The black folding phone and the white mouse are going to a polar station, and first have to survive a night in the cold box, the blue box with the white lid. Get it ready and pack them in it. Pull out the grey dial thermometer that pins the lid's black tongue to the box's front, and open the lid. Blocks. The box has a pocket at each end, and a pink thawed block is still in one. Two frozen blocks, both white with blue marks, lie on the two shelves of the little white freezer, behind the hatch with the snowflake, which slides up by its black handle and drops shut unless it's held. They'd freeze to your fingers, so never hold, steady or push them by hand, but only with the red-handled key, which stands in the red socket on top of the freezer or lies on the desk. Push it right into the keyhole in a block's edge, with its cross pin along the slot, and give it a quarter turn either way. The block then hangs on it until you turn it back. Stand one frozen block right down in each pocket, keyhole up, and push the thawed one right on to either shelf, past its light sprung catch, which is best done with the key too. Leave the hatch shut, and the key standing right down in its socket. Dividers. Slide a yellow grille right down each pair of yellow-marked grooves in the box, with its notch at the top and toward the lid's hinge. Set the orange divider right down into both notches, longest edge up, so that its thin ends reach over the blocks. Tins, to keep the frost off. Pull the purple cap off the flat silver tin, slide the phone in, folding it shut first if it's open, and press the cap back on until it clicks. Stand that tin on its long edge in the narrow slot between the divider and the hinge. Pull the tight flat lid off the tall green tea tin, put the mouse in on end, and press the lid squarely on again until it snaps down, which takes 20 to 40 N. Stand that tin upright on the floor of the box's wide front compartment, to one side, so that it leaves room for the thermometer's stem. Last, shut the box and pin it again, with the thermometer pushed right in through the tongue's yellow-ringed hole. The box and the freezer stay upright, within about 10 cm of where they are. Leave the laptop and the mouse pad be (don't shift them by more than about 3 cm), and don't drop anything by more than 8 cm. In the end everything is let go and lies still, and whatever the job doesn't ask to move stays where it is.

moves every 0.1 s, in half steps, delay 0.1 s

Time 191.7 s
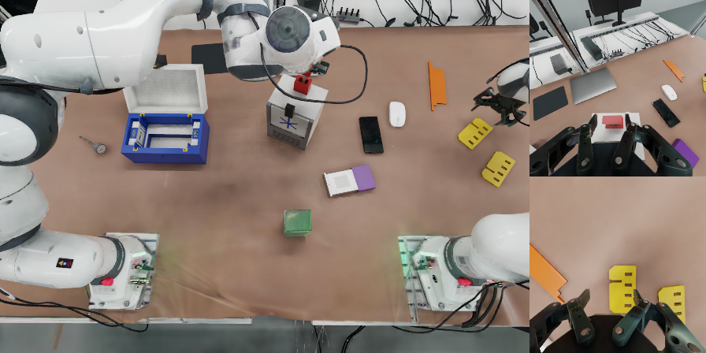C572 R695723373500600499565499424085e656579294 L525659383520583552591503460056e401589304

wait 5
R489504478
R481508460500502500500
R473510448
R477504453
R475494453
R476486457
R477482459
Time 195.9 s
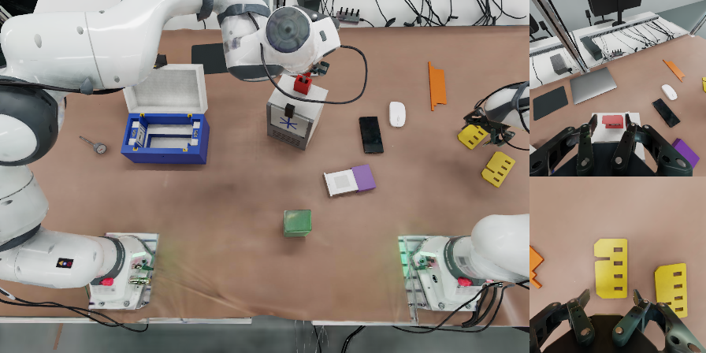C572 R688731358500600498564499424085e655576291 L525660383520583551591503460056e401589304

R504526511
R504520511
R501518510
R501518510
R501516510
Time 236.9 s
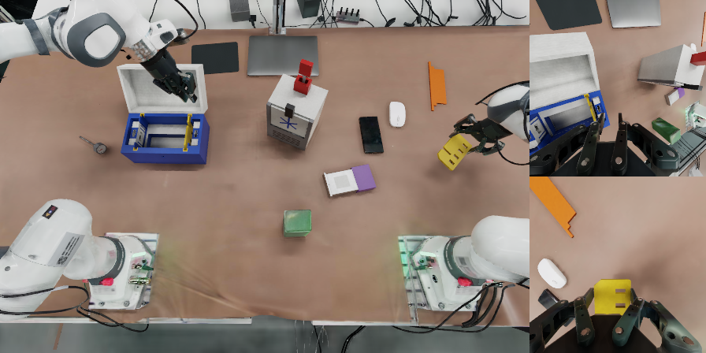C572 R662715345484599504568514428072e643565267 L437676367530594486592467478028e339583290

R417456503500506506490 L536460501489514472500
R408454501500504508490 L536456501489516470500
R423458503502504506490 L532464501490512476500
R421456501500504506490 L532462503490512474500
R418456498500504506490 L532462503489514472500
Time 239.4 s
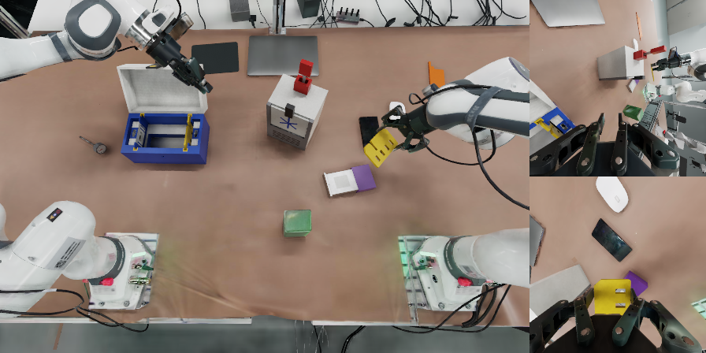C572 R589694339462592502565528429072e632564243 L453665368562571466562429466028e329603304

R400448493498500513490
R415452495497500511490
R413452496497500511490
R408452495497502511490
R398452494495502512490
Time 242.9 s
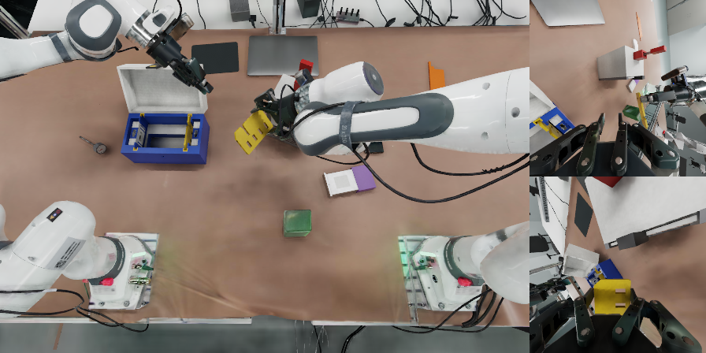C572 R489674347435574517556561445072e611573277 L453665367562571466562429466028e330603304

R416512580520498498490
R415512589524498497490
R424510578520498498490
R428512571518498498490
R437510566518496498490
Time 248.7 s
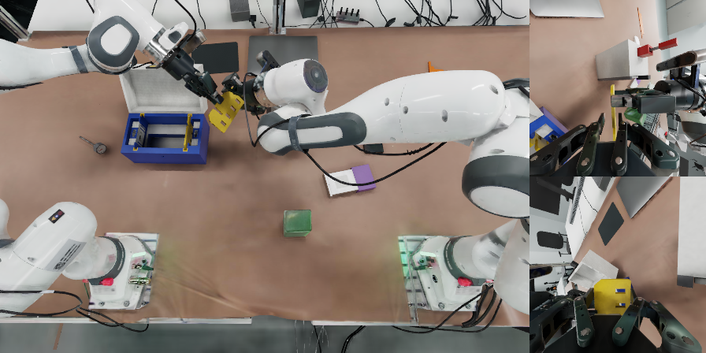C572 R468680371438571533563570466072e590590287 L460674364562570466561429466028e332605307

hold
hold
hold
L499498498501500502472
L499498498501500502472
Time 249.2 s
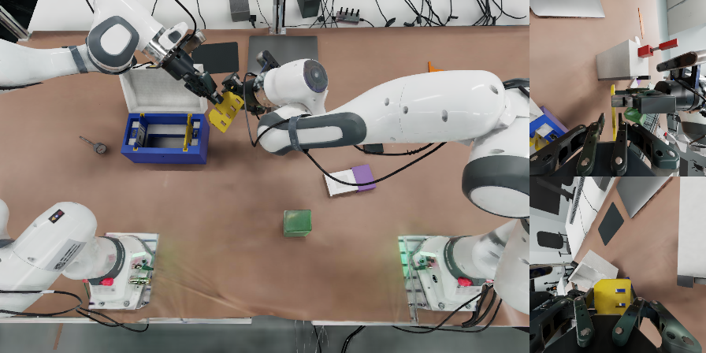C572 R468680371438571533563570466072e590590287 L460674365562570466562429466027e331605307

L499498498500500500474
L497500499500500500490
L496502501500500500494
L496502501500500500494
L496502501500500500494
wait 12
R501500502500500500514
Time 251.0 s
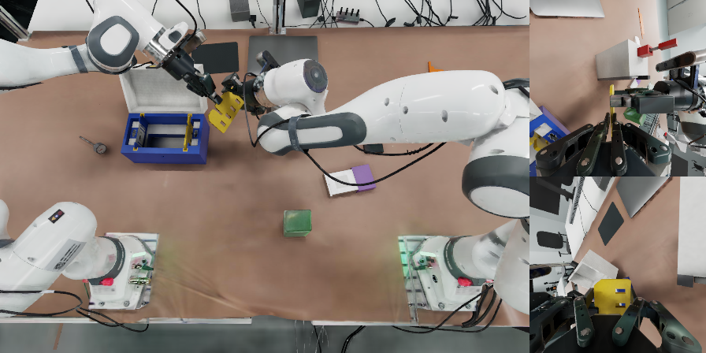C572 R468680371438571533563570466072e590590287 L460674364562570466562429466006e331605307

R501500502500500500514
R501500502500500500514
R501500502500500500508
L509496495
L516494491
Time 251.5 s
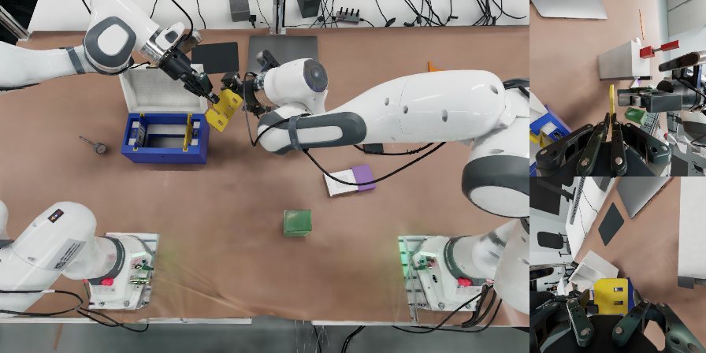C572 R468680371438571533563570466085e590590287 L457675365563570467562429467006e330605306

L519492492
L515492495
L512492498
L505496503
L502498506
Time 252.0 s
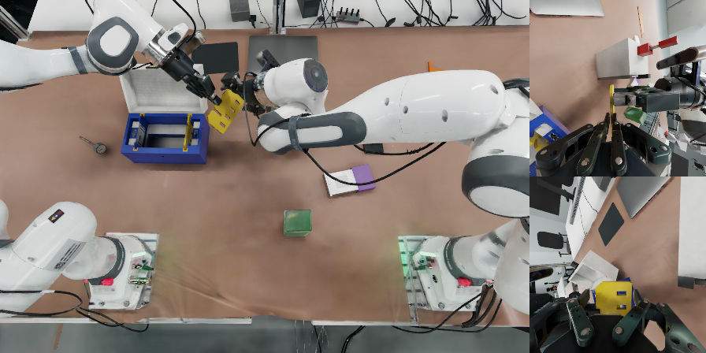C572 R468680371438571533563570466085e590590287 L460674363562570465561429465006e331605307

L498498507
L498498507
L498498507
L500498506
L499500504
hold
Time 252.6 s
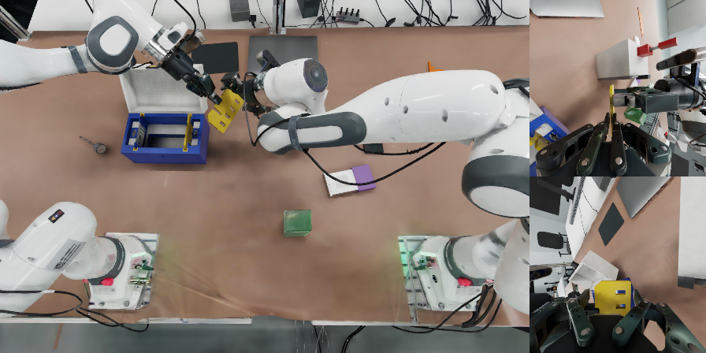C572 R468680371438571533563570466085e590590287 L459674364562571466562429466006e331605307

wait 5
R509490495
R518480490
R527470485
R536460481
R558448470503498495500 L489504497506508500494
R577440459505494490500 L474506498513518500494
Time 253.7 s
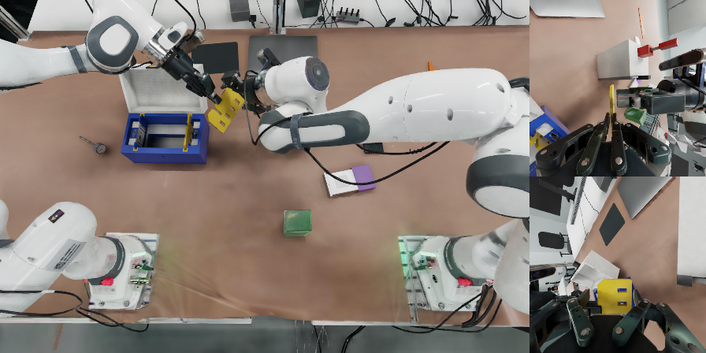C572 R469677371438571534562571466085e591588286 L459674364562571466562429466006e331605307

R592436453506490486500 L461508495518526498494
R582450460506490486500 L461508495517524501494
R591454461507490481500 L453510498519524500494
R597460462510488478500 L448510495521528500494
R605458461511486476500 L441510493523532499494
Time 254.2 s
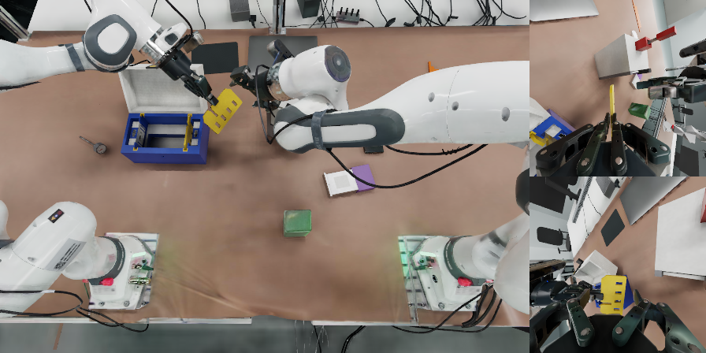C572 R479668366441574532568568471085e600579280 L456675364559572465557431455006e331605306

R589464464509488481500 L450504494519526500494
R594468465505490482500 L452502494521526500494
R601474467503492482500 L451502492521530500494
R612478470502490480500 L446504489523534499494
R596482472504492484500 L455502491518528498494
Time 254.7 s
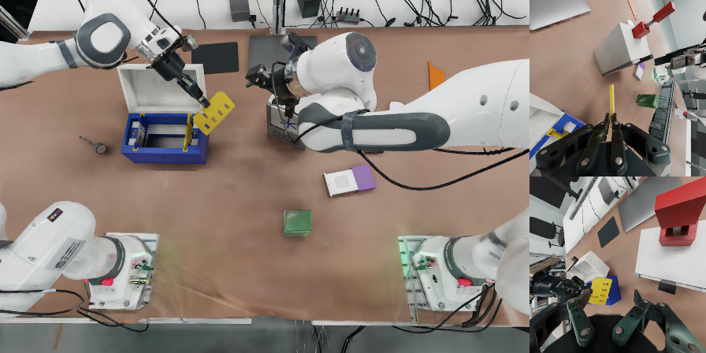C572 R492663362447579532577560478085e609572273 L449677363553577464549437439006e329604304

R600488477500494485500 L454502493518528498494
R603496483498494486500 L453502491518530498494
R613502488497496484500 L449502491520534498494
R596500491498496488500 L458500492518528497494
R597506495497498490500 L456500493518528497494
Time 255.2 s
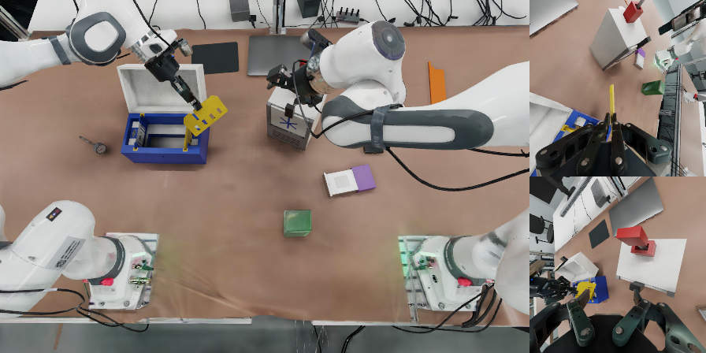C572 R508662361454584529583552479085e618568269 L442679362547580463538444427006e328604303

R597510497495496491500 L456502493518530497494
R607518500493498490500 L451502490518534498494
R587512498492498494500 L460502492516528497494
R584512501491498497500 L460500492516528497494
R585514503491498499500 L460502492516530497494
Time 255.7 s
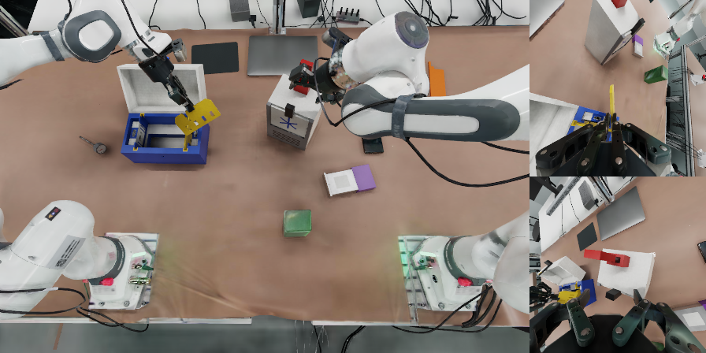C572 R524666364460588526586545478085e623566267 L436680362541584463526451417006e326604302

R592520507489498497500 L455502489518534497494
R576514504491498499500 L462502491515528495494e474514485
R575514506492498500500 L462502491515530495494e474514485
R576516508492496500500 L459504490516532497494
R583520512490496501500 L454504487518536498494
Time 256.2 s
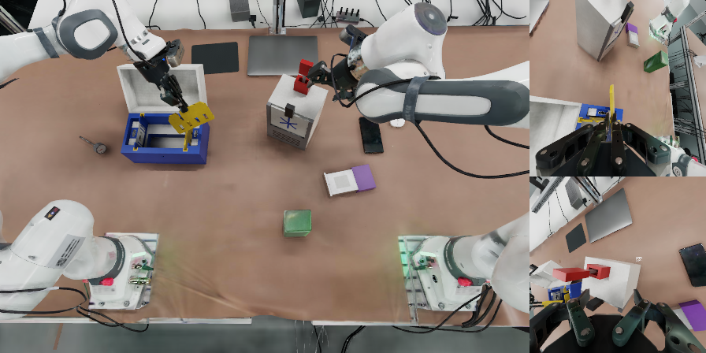C572 R537671368464591521588541477085e626566267 L431680361535586464512457410006e326603300

R569514508492496502500 L460502487515528500494
R569514512492496502500 L460504487515530500494
R569518514494496502500 L459506488516532499494
R577524520492496500500 L455506489518536498494
R564520516494496502500 L461504489515530500494
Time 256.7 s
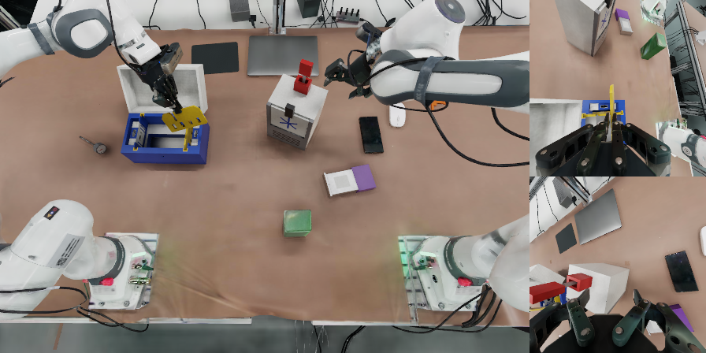C572 R551675373465592516590538477085e627566268 L426681361528589465497464407006e325603299

R563524522494496500500 L460504487514530498494
R563528527496494499500 L459506490516532497494
R569534533494494500500 L455506489518536497494
R556530531496496501500 L461504489514528498494
R557528537496496501500 L461504489514530498494
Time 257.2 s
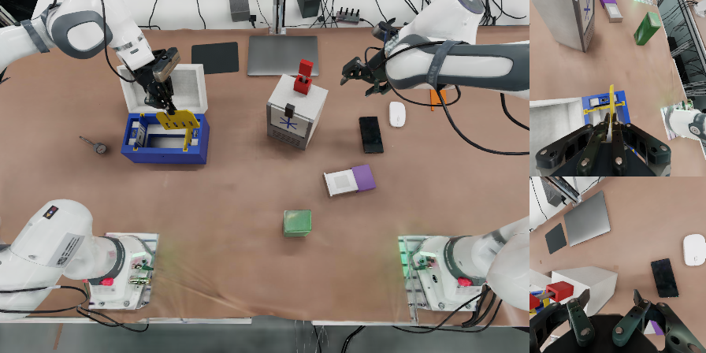C572 R565680377467594512591535478085e629566270 L421682360522592467481471406006e324603298

R559528540496494499500 L462504491516532497494
R567530546496492499500 L460506492515536495494
R552524540496494501500 L466504492513530496494
R555526544498494501500 L464504492513530494494
R557526543497494499500 L462502493515532493494
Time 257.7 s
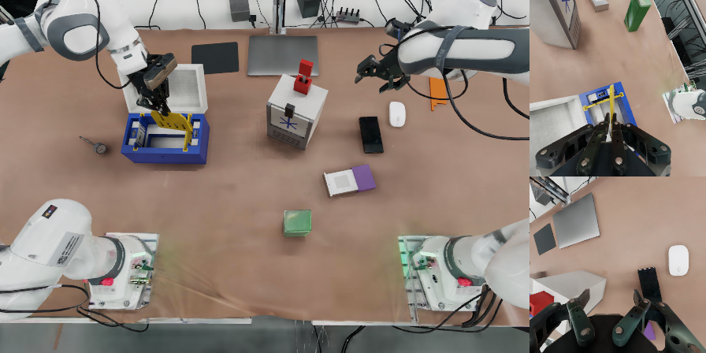C572 R578685383469595509593532481085e628568275 L415683360516594470466476409006e322602296

R567528546497494499500 L460504493515536493494
R554524540 L467502494513530494494
R559524540499494498500 L467502494513530494494
R561526542499494498500 L465502494515532493494
R570528543499492496500 L463502495515536493494
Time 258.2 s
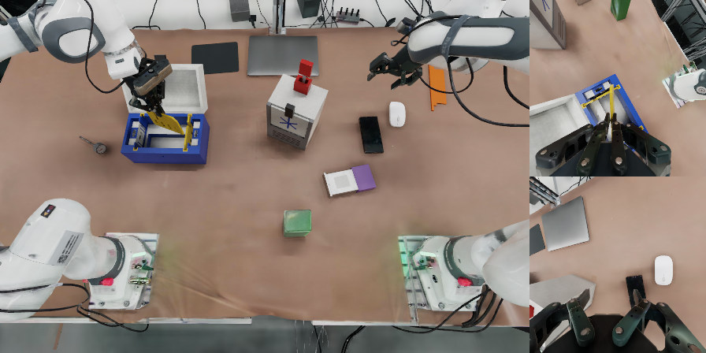C572 R591689389472596507594529484085e628570280 L410684360511596473450482415006e320603294

R557522537499494498500 L467502494512530492494
R562524537499494498500 L467500495512530492494
R566524538499494496500 L465500496514532491494
R576526541499494496500 L461500497516536491494
R563522535499496496500 L467500495514530491494
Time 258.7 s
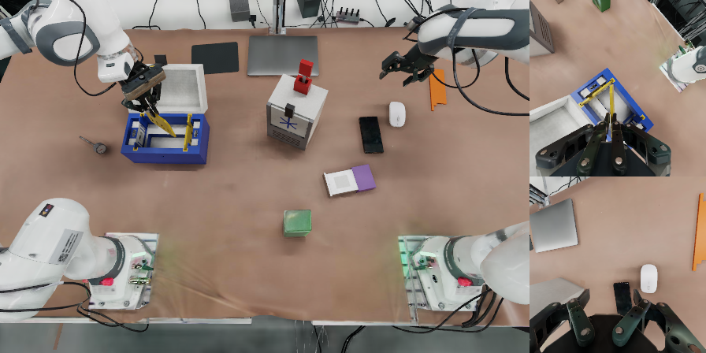C572 R604693394475597505596525487085e628572285 L405684361508597476436487425006e318604292

R568524536500496494500 L467500494514530491494e459534469
R571524534500496494500 L467500495515532493494e458534467
R582526535500494492500 L463500497517536493494
R570522531500494492500 L470498497515530493494
R574522529499496490500 L470496497515530493494
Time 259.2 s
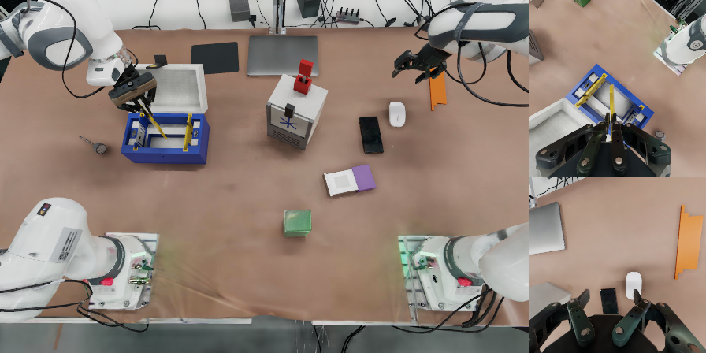C572 R617697399478598505597522488085e628575291 L400685361506598480423492437006e314606288

R580524530499496490500 L467496495515532493494
R590526529498496488500 L463496497517536493494
R577522524497496490500 L470496497515528493494
R580522523496496489500 L469496495515530493494
R585522524498496486500 L467494495515532493494
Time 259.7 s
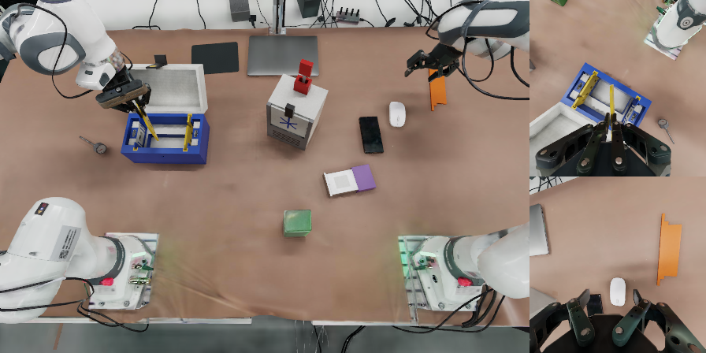C572 R630701403483598504598518489085e629578296 L395685361505599484413496450006e311607285

R594524525498496486500 L465494496515536495494
R578522522498496488500 L470494497515530493494
R582522521496498489500 L469492495515530495494
R586522520496498487500 L467492495515532495494
R594524521496498487500 L465492494517536495494
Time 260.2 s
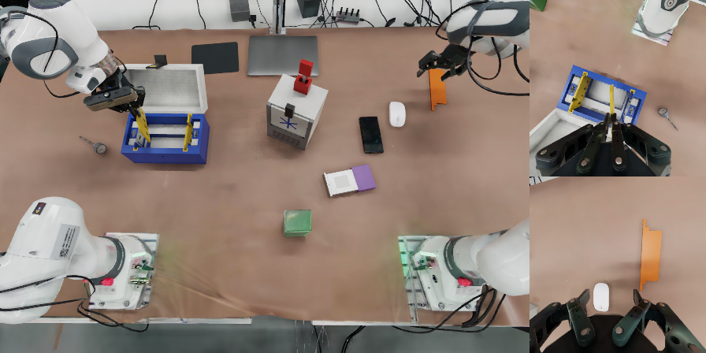C572 R644705406488599503599512488085e631581301 L391685361504599488406499466006e308610281

R579520519498498488500 L470492497515528495494
R583522518496498489500 L469492495515530495494
R587524517496500487500 L467492495516532497494
R591524518496500487500 L467490495516534497494
R581520517496500487500 L471490494516528497494
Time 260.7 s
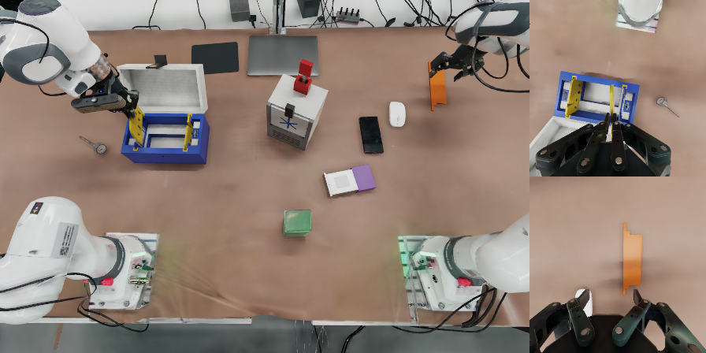C572 R659709408494600501599506486085e633585306 L386685361503600491401501484006e305612277

R561530515497498490500 L475504495514524498494
R543538512498498492500 L478514496514518498494
R530540510498496492500 L482522497512516498494
R524538509500496494500 L487524498511514496494
R521532512501496496500 L492522500511512495494
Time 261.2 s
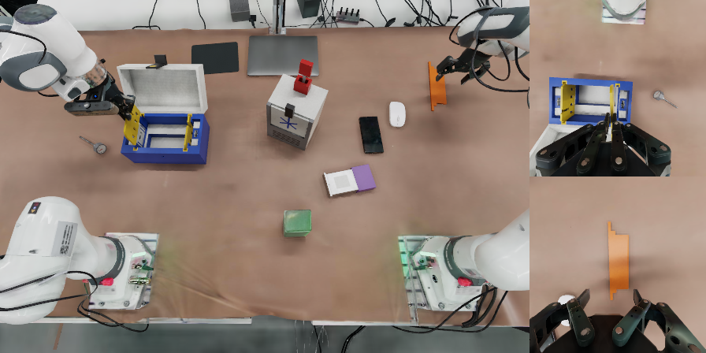C572 R667715408498600499599502485085e634589310 L382687360501600494400501495006e303615274

R519526515 L494518502511510495494
R517522516 L495514504511510495494
R515520516503498497500 L495512506513510494494
R514520517 L495512506513508494494
R513522515 L495512506513508494494e482530474
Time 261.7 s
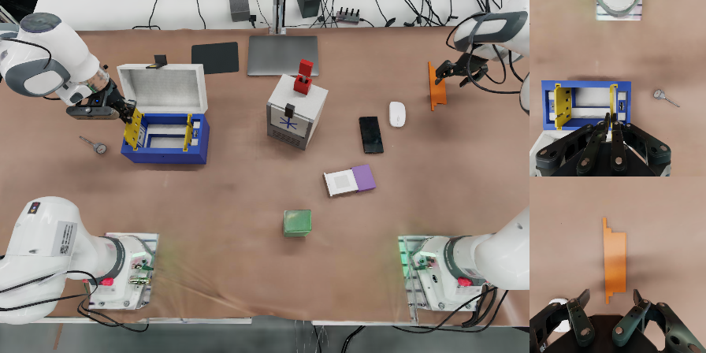C572 R670719408499600497599500486085e634592313 L381691359500600495400500498006e302617273

R511516515 L497508503511508495494
R509512514 L497504505511506495494
R507506515 L497500505511506495494
R505502515 L498498507511506496494
R505502515 L497498505511506496494
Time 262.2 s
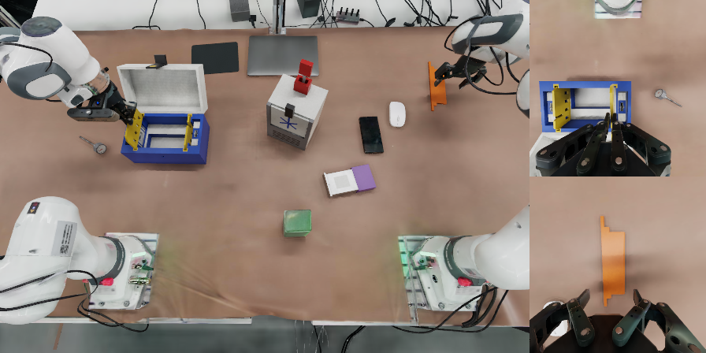C572 R670722408500600497599500486085e634593314 L381693359501600495400501500006e302618272

R507502515 L497498505511504496494
R505504511 L499496503509504495494
R502504508 L500496500505502494494
R499502504 L502494499
L503494501
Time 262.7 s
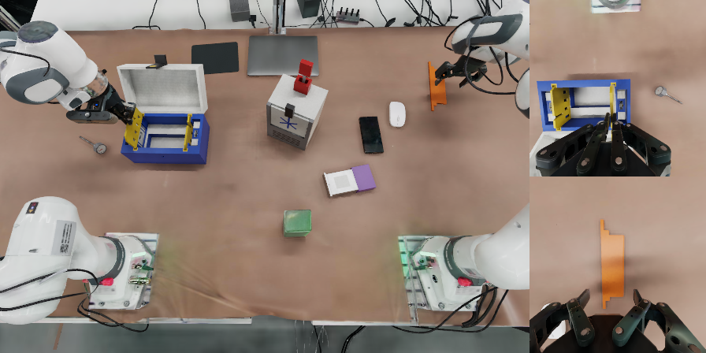C572 R671722410500600499599499487085e634594314 L381693360503600499400503502006e300620270

L503496501
hold
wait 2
L496500499
L496500499
hold
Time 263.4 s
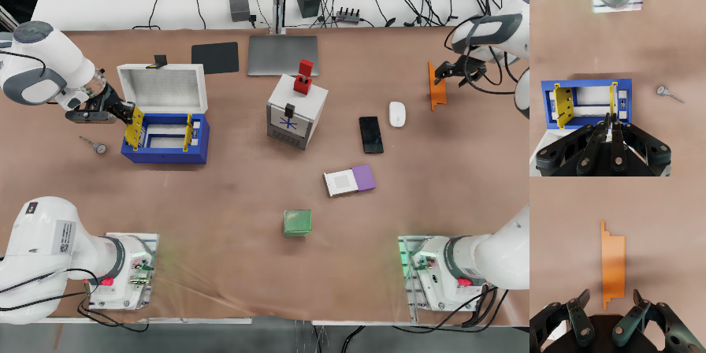C572 R671722410500600499599500487085e634594314 L381692360505600500400505502006e299622269

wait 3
L497500503
L497500503
L497500503
L497500503
L497498503
hold
